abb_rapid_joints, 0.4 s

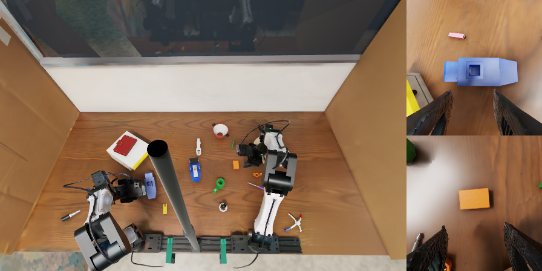R joints -11 122 89 -62 -26 -100, 386 -247 63, -1 44 -90, 100 -2 -2, 63. L joints 33 71 33 -39 40 114, 231 274 91, 48 -45 -76, -88 -19 -44, 43. Camera -91 -44 1017, 55 2 -83, 1 -100 -1
T_ROB_R: MoveAbsJ [-10.9,122.1,89.3,-62.3,-26.1,-100.0], vmax, fine, tool0;
T_ROB_R: g_MoveTo 63.4;
T_ROB_L: MoveAbsJ [32.8,71.1,32.7,-39.2,39.7,114.4], vmax, fine, tool0;
T_ROB_L: g_MoveTo 42.7;

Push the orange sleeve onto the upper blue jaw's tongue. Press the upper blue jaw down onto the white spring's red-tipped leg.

T_ROB_R: MoveAbsJ [-10.3,122.6,88.5,-61.6,-29.8,-101.2], vmax, fine, tool0;
T_ROB_R: g_MoveTo 63.8;
T_ROB_L: MoveAbsJ [32.5,71.8,32.5,-38.9,40.6,114.7], vmax, fine, tool0;
T_ROB_L: g_MoveTo 44.0;
